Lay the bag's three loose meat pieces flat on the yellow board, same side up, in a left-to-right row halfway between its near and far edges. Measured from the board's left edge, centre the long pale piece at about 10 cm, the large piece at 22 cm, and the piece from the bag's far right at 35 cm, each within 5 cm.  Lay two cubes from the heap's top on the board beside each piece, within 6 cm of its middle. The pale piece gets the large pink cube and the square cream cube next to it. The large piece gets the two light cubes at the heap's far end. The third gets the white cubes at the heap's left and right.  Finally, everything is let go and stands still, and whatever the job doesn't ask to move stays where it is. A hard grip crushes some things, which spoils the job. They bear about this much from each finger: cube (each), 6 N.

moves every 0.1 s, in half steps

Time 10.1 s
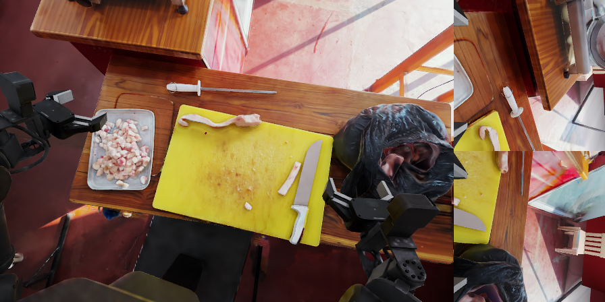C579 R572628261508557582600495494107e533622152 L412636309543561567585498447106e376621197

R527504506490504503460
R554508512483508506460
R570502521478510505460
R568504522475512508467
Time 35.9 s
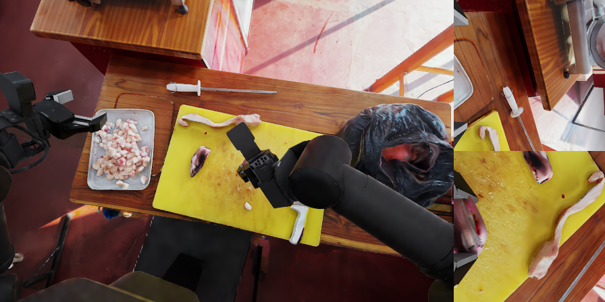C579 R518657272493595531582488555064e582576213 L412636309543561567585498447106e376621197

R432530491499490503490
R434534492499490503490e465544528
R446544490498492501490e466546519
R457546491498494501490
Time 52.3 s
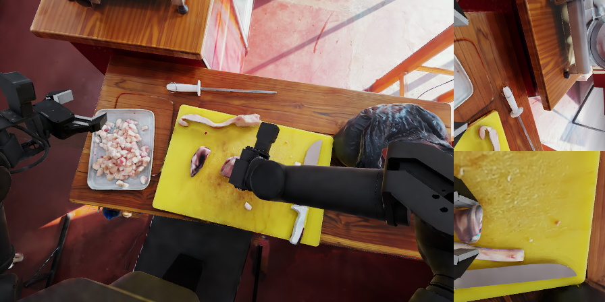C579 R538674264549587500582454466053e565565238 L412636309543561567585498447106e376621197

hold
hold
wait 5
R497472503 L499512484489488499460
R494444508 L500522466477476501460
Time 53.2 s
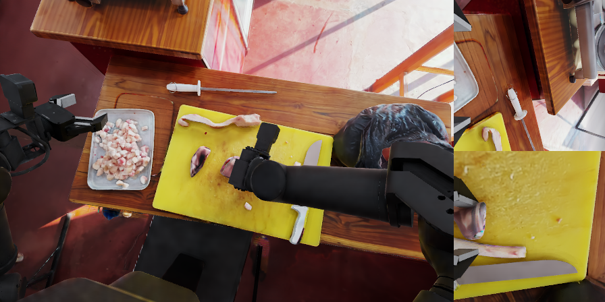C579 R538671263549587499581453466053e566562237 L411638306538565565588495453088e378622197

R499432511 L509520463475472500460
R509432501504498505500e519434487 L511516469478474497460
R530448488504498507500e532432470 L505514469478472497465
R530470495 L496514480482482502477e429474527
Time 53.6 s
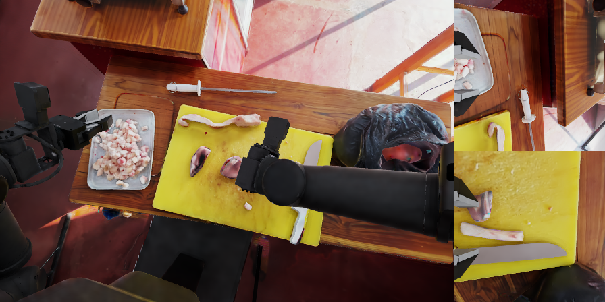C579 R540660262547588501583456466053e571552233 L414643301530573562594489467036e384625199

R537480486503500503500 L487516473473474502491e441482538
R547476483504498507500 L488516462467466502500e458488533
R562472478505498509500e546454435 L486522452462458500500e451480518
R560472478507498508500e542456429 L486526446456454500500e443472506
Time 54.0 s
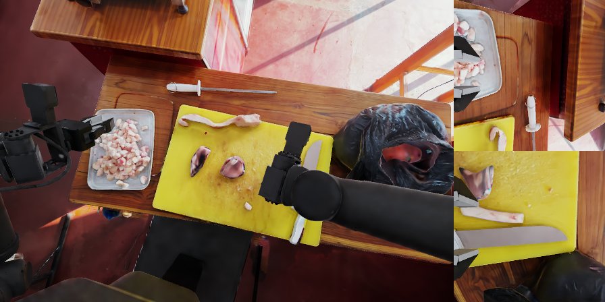C579 R550656258542591504586462466053e579546223 L414645298522579558597487481031e377622202

R563470480506498506500 L487538435449452500500e441468498
R562472478504500507500 L487548428448454500500e448470494
R561470480505500509500 L495552432452460501500e463476491
R561470480507500508500 L504542448465472501500
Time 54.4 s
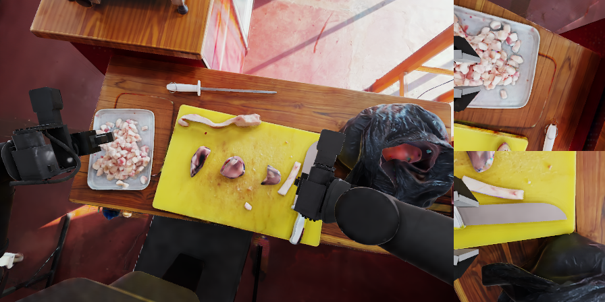C579 R560651254537593507588467466053e586540208 L412651288508592539598486512031e369618202

R561470482507500508500e534506390 L508532460472474499500
R561472480505500509500e528522386 L506532460472472499500
R562472484507500508500 L505530456471474501500e411428542
R558472485506500506500 L505528458473478502500e426434549
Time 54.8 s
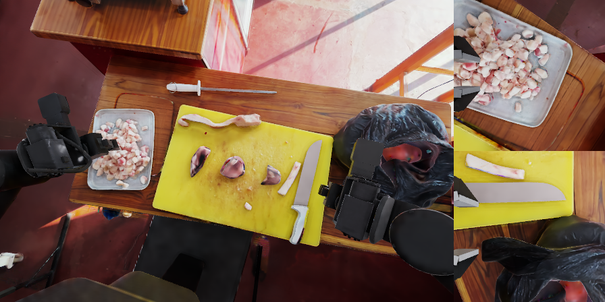C579 R574645248531595510591474467053e591545184 L413658280502598519592490538031e357609207

R549476488506500506500 L505524465478482503500
R540480493506502506500e500564422 L505520471484486501500
R532484496506502504500e497562440 L503514478487488500500
R529486499505502503500 L503510482487490500500e480476528
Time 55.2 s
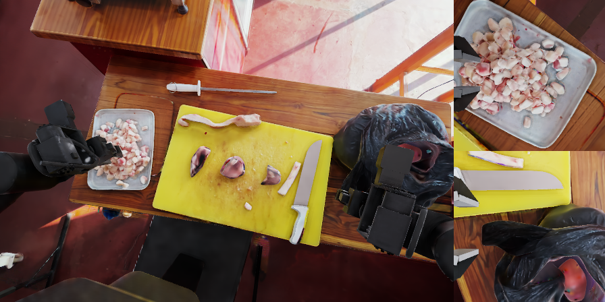C579 R581642246527595513592478467053e591555170 L414662275500600508587496549031e351603213

R522488497503500503500 L502508487489492499500e480476530
R518490498 L501506491494494500500
R517490501 L501506491494494500500
R515492501503500501500 L502506493494494500500e487478525
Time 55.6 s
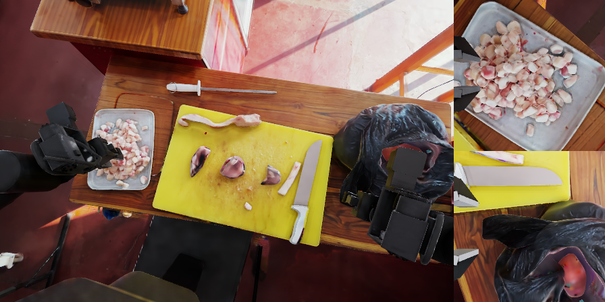C579 R584641245526596514592480467053e591559166 L414663273500600502584498554031e349600217

R515492499 L501506496496494499500e481470533
R513492500 L500504494496498501500
R509494501 L502502493
R506496500 L502500499e488474529
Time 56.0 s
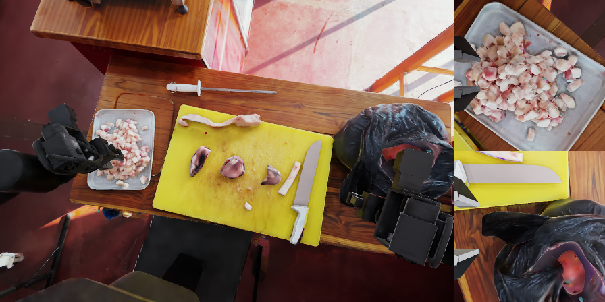C579 R585640244525596514592481467053e590561164 L414664272500600500583500555031e347597220

R505498496 L503500503e486468540
R504498499
R503496503
R503496503
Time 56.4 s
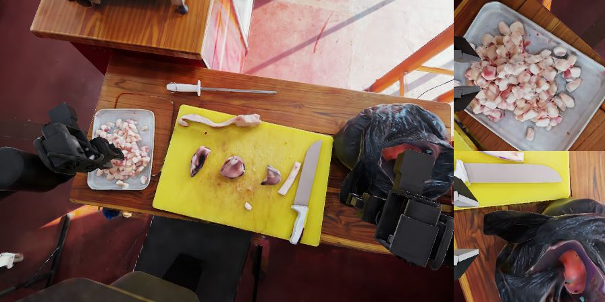C579 R586640244525596514592481467053e590562163 L414664273500600500583500555031e345593225

R503496503
R503498503
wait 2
L494528500
L487556498
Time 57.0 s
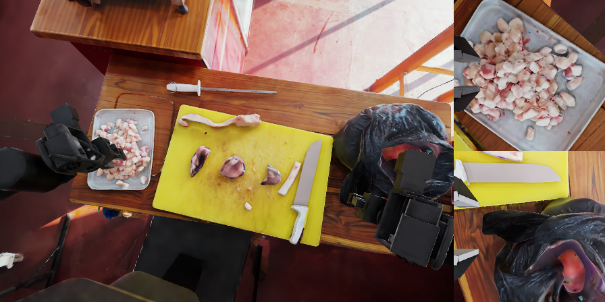C579 R586640244525596514592481467053e590562163 L414667273501600501583499555031e345593225

L484556497e497494511
L489542497e498490520
L492528501
L496524499
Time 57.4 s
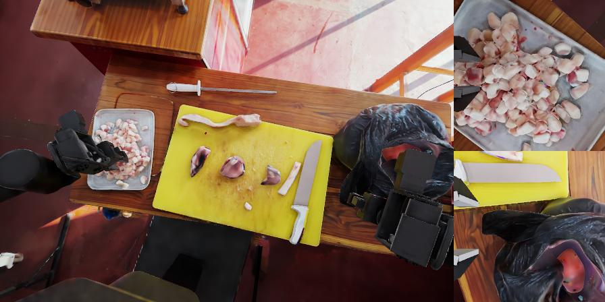C579 R586640244525596515592481467053e590562163 L412675273500600500583500555031e345593227

L499514504
L501508508e502496518
L500502506501500502495e499492517
L497502503501502502495
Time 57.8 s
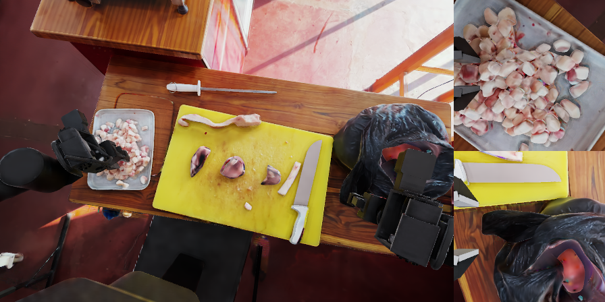C579 R586640244525596515592481467053e590562163 L413676274500600500583500555028e345593229

L498502501500502500495
L498500501500500500495
L498500501500500500495
L496502501501500502495
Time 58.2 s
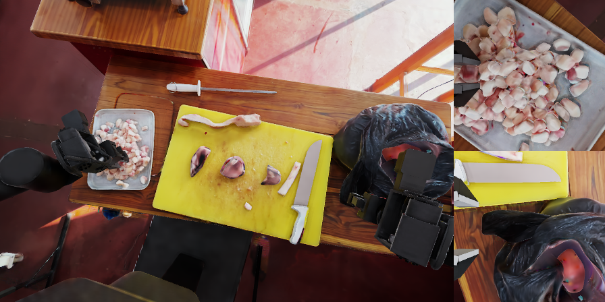C579 R586640244525596515592481467053e590562163 L413676274500600500584499555022e345592229

L498502501501500502495
L498502501500500500495
L499500498
L499500498
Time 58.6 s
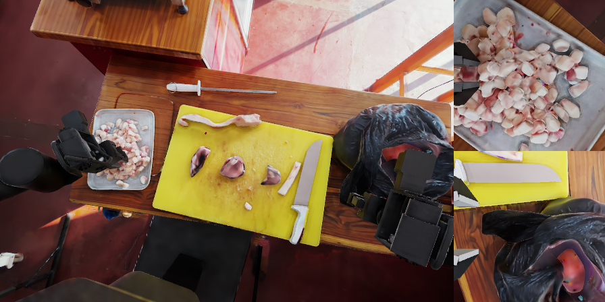C579 R586640244525596515592481467053e590562163 L413676274500600500584500555020e345592229

hold
L501496504500500500509
L502494508
L502482508
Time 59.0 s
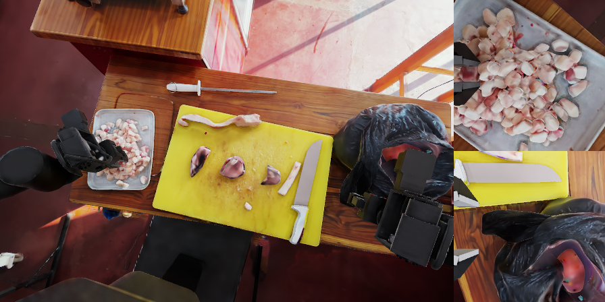C579 R586640244525596515592481467053e590562163 L413676274500600500584500555020e345592229

L502472506
L501452502e483454526
L499438496e478434535
L501460496
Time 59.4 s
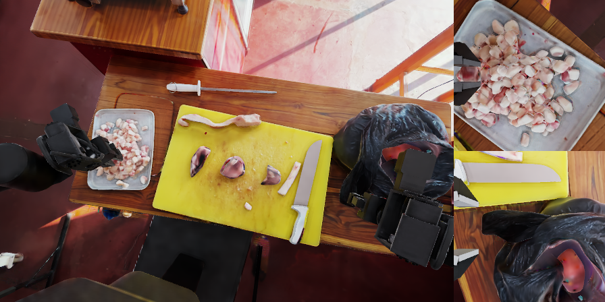C579 R586640244525596515592481467053e590562163 L412666274500600500583500555020e342584234

L501486497
hold
hold
hold
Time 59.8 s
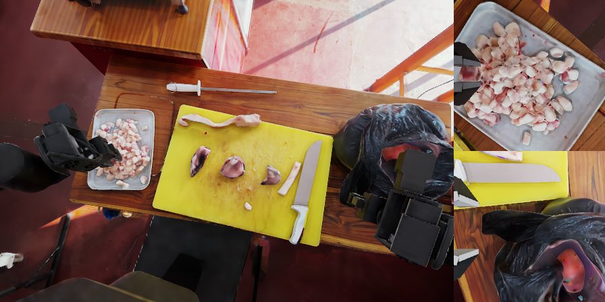C579 R586640244525596515592481467053e590562163 L412665274500600500584500555020e343584234

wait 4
L528500503500498500500
L555500507500494500500
L575502509499494498500
L574500514499494498500e552570525
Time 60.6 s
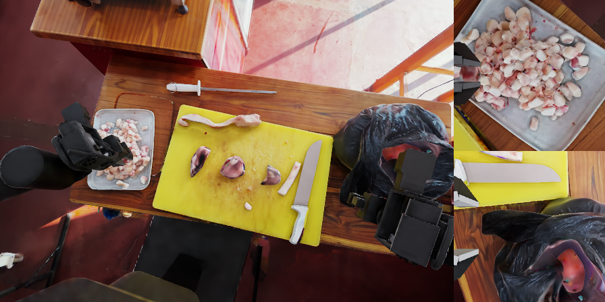C579 R586640244525596515592481467053e590562163 L423665275500600499581501558020e350597234

L574500514e546540552
L569498513502496499500
L569498511502496499500
L569500511501496502500e550498589
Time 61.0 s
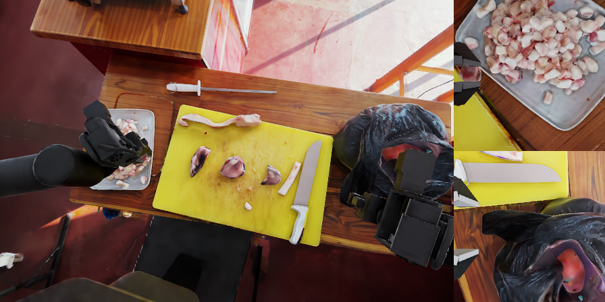C579 R586640244525596515592481467053e590562163 L435665277501600500579499561020e358602244

L569500511501496502500e557494591
L569498513
L569498513502498499500
L567498512500496500500
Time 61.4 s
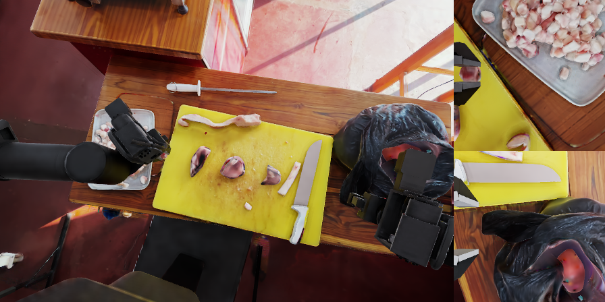C579 R586640244525596515592481467053e590562163 L449665279501600500577499564020e370602259

L566502510501496502500e572494559
L566502510501496502500e574496552
L555520507
L541532503503498501500
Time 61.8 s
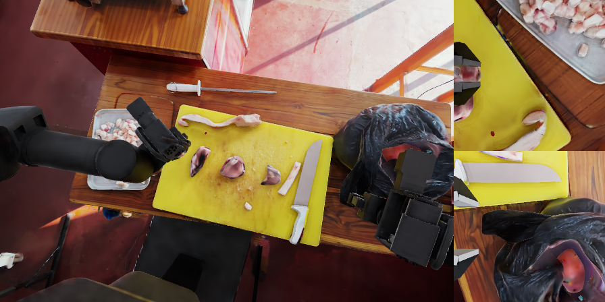C579 R586640244525596515592481467053e590562163 L463667280501600500575499567020e384603268

L523532499
L512530498e520492517
L503530501e513484519
L499524504
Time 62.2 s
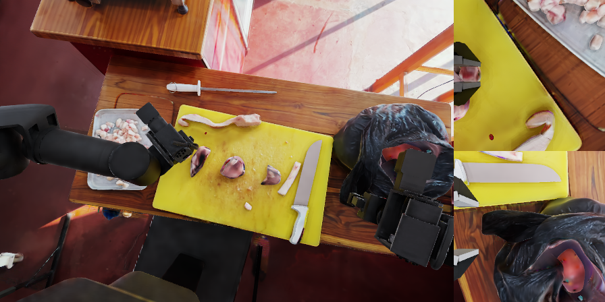C579 R586640244525596515592481467053e590562163 L465673280501600500574500567020e388603270

L501520502
L500516500
L499514498e507484515
L499514498e508480518
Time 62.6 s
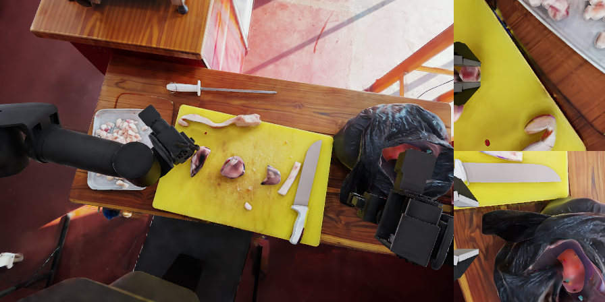C579 R586640244525596515592481467053e590562163 L465677280500600500574500567020e389602271

L499510504
L501508502
L499506504
L502504506
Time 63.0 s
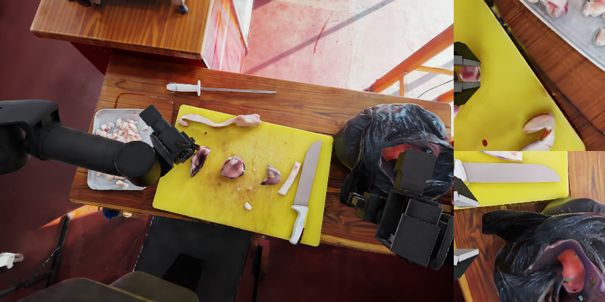C579 R586640244525596515592481467053e590562163 L465678280500600500574500567020e390601272

L502504506500500500514e506486513
L503502503500500500509e506486513
L499498504501500502505
hold
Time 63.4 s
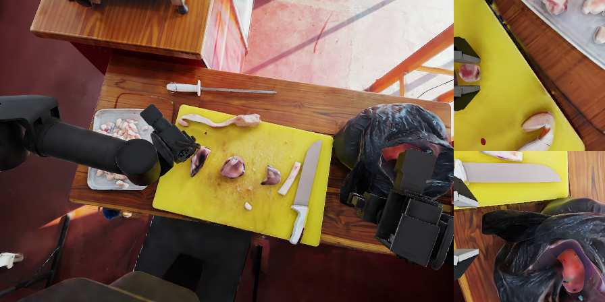C579 R586640244525596515592481467053e590562163 L466678281500600500574500567029e390599274

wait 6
L501474504
L502446508
L494436506501506497500
L482438504501510497500
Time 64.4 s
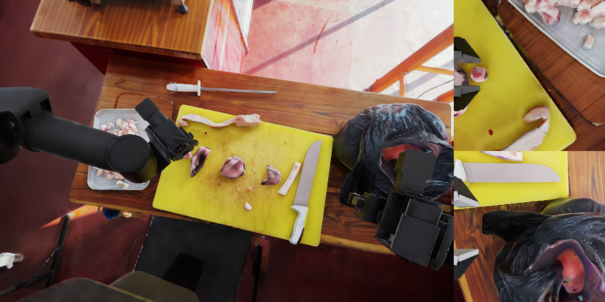C579 R586640244525596515592481467053e590562163 L464669281499600499575501566029e388595276

L458464493501518497495e451450510
L443484487501526497495e435448502
L430498485501528502500
L435502488500528500500
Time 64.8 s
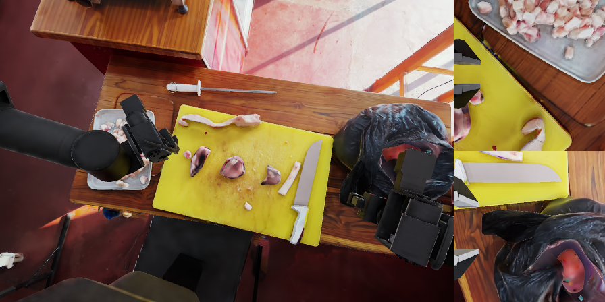C579 R586640244525596515592481467053e590562163 L453666279500600499586500551025e375586275

L436504489502528499500
L434502490502526499500
L436502489500526500500
L434502492500526500500
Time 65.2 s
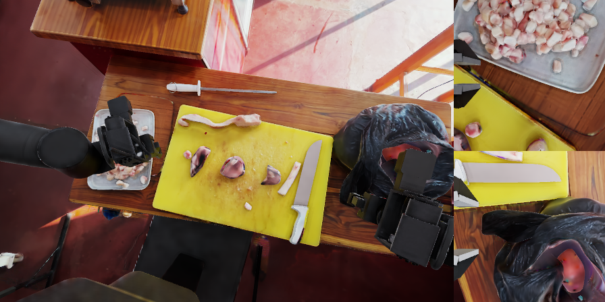C579 R586640244525596515592481467053e590562163 L440667277500600500594500533025e363579269

L461500496500516500500
L467500494500514500500
L467500494501518497500
L458502495500516500500
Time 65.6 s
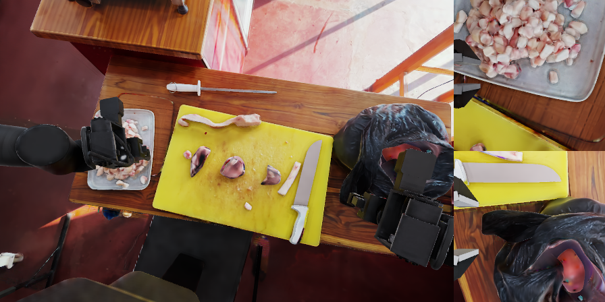C579 R586640244525596515592481467053e590562163 L433667276500600500597500523025e356575265

L478500497500508500500
L483500499502506499500
L480500498502510499500
L480500496500510500500
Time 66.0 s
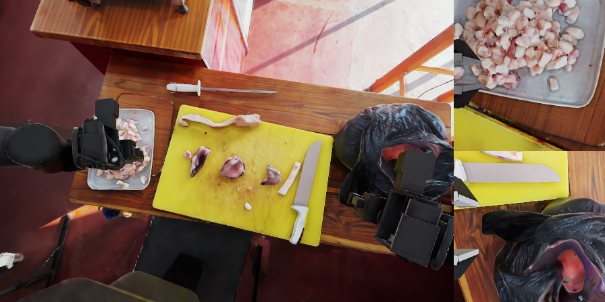C579 R586640244525596515592481467053e590562163 L427667275500600500599500515025e353573261

L485500499500506500500
L487500500500504500500
L487502500500506500500
L487502500502506499500
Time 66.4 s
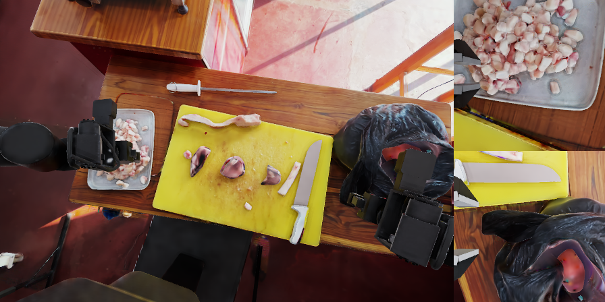C579 R586640244525596515592481467053e590562163 L425667274500600500599500511025e351572260

L487500500502504499500
L493500498
L497498499
hold
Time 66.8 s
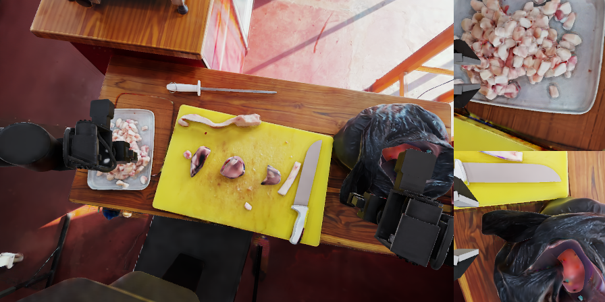C579 R586640244525596515592481467053e590562163 L423668274499600500599501511025e350571258

hold
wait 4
L499520498499502498500
L496542495
L492542494
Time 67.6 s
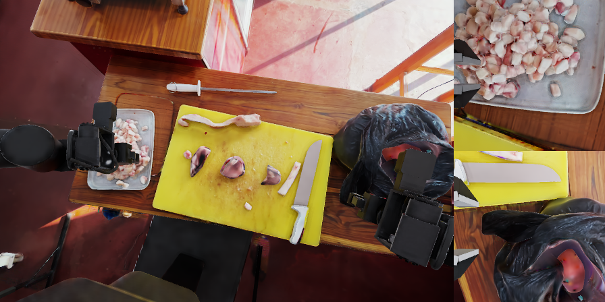C579 R586640244525596515592481467053e590562163 L423672274501600500600499509025e351572259

L494530496
L498520501
L498518501
L499512504
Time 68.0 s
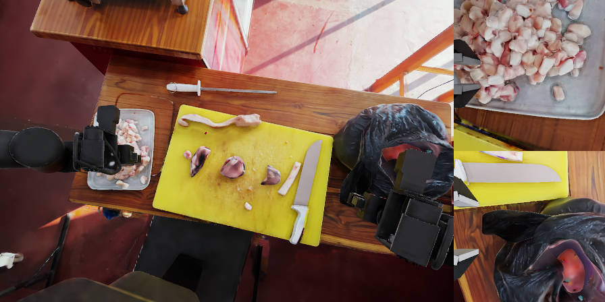C579 R586640244525596515592481467053e590562163 L423675274501600500600499509025e352574260

L501508508
L502504506501500502495
L501502504500500500495
L501500502500500500495
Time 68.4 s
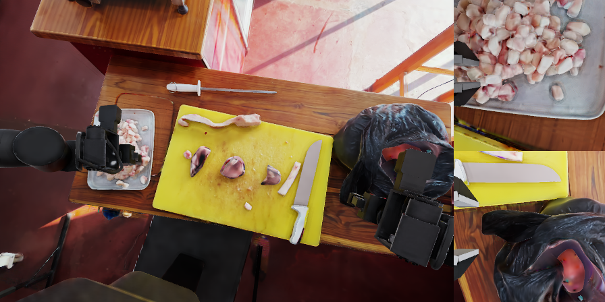C579 R586640244525596515592481467053e590562163 L423676274500600500600500509021e352574261

L499500503500500500495
L499500503500500500495
L499500503500498500495
L499500503500498500495
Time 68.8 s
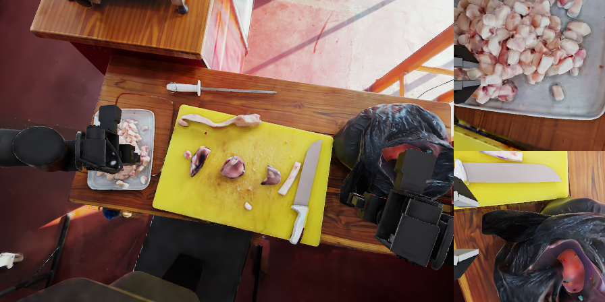C579 R586640244525596515592481467053e590562163 L423676274501600500600500509015e352574261

L499500503500500500495
hold
hold
hold
L502498506
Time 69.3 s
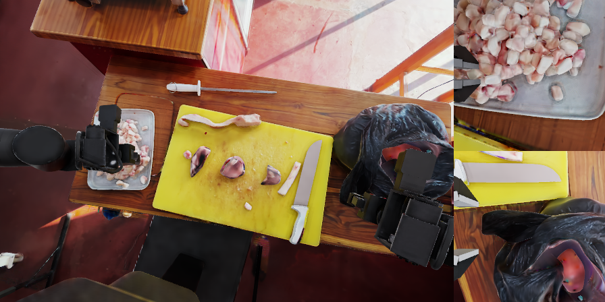C579 R586640244525596515592481467053e590562163 L423676274501600499600499509013e352574260

L503494510
L502482508
L503472501
L500454494
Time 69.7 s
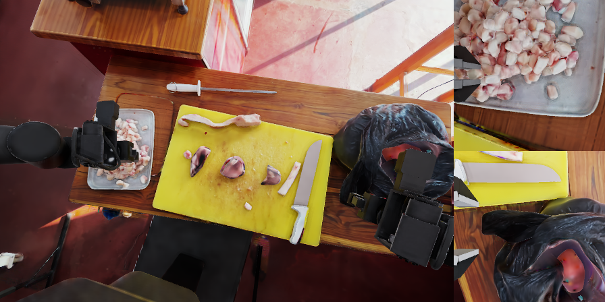C579 R586640244525596515592481467053e590562163 L423673276500600500600500509013e352573260

L501440489
L502460493
L505486496
L501498496
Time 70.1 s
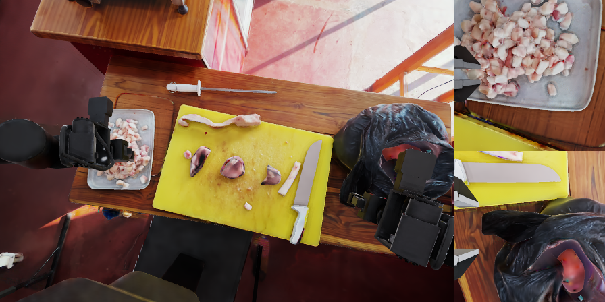C579 R586640244525596515592481467053e590562163 L423666275501600500600499509013e349570258

L501500496
L501500496
L503500495
L503500495
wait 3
L529500493500490500500
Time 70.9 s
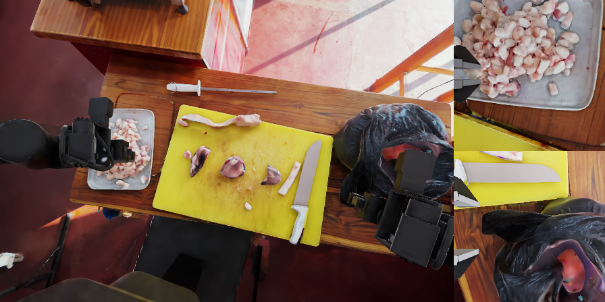C579 R586640244525596515592481467053e590562163 L424666275500600500599500511013e350571259

L558498490500480500500
L574498482500480500500
L573498485500480500500
L575498484499480498500
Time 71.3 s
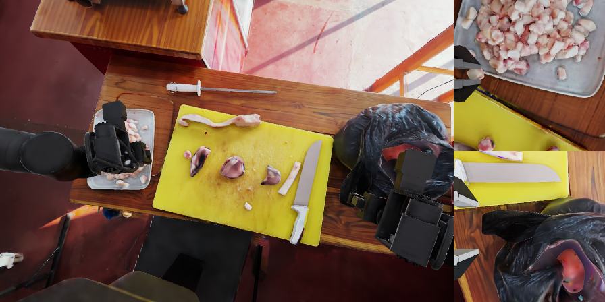C579 R586640244525596515592481467053e590562163 L436666273499600500597500524013e358577266

L575498486499480498500
L575498484499480498500
L575498484499478498500
L573498487500478500500
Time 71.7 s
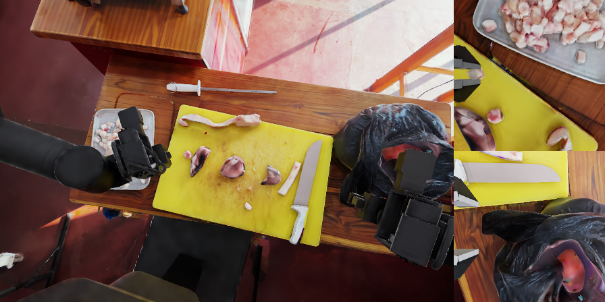C579 R586640244525596515592481467053e590562163 L452665269500600500591500541013e374587274

L574500488500478500500
L575500490501478497500
L572498489501478497500
L572498489500478500500e597518519
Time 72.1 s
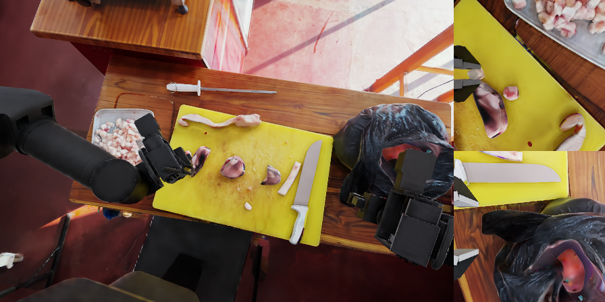C579 R586640244525596515592481467053e590562163 L465665267500600500584500554013e389594277

L575500490500478500500e600510518
L567514493502482499500
L551528490502484499500
L530526490500488500500
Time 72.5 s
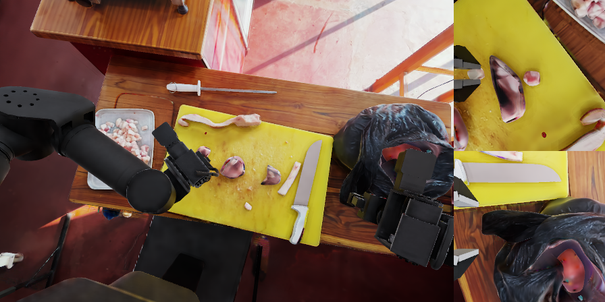C579 R586640244525596515592481467053e590562163 L478668264500600499576500566013e407598278

L516526497
L507530502e512504498
L503530501e510500499
L502522506
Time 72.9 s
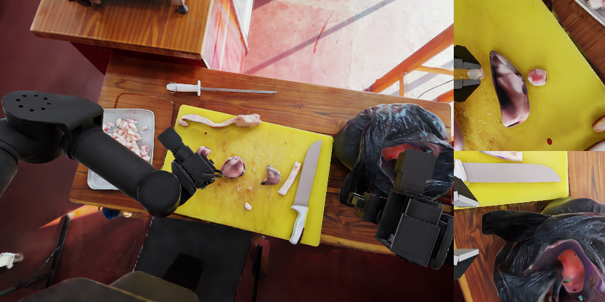C579 R586640244525596515592481467053e590562163 L480673263500600499575500567013e409599277

L501518504
L500516500
L500514500
L501514502
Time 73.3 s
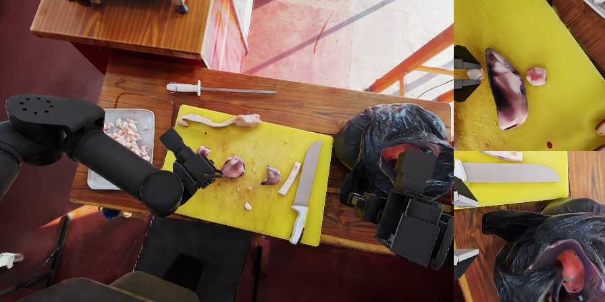C579 R586640244525596515592481467053e590562163 L480676264500600500574500567013e409601276

L501512502
L502508506
L503504510
L503502510502498499508
